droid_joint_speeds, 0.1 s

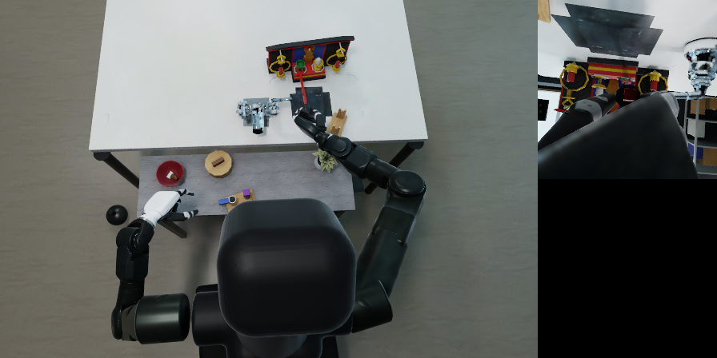R joints -63 -42 83 22 -116 5 -1, 614 -175 96, 87 -1 -49, -4 99 -11, 20, tips -32 64 206, -24 102 200, -28 70 135, -50 80 129, -71 91 124. L joints 1 30 7 -31 30 10 -55, 323 206 72, 22 -73 -65, 97 20 11, 47, tips 10 49 215, 5 114 210, 19 64 148, 41 72 143, 64 83 142. Camera 33 -11 1188, 30 -2 -95, -6 -100 0

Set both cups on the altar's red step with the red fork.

[0.06, -0.13, 0.03, -0.35, -0.03, -0.04, 0.24, 1.00, 0.000, 0.000, 0.000, 0.000, 0.000, 0.000, 0.000, 0.000, 0.000, 0.000, 0.000, 0.000, 0.000, 0.000, 0.000, 0.00, 0.00, 0.00, 0.00, 0.00, 0.00, 0.00, 0.48, 0.000, 0.000, 0.000, 0.000, 0.000, 0.000, 0.000, 0.000, 0.000, 0.000, 0.000, 0.000, 0.000, 0.000, 0.000]
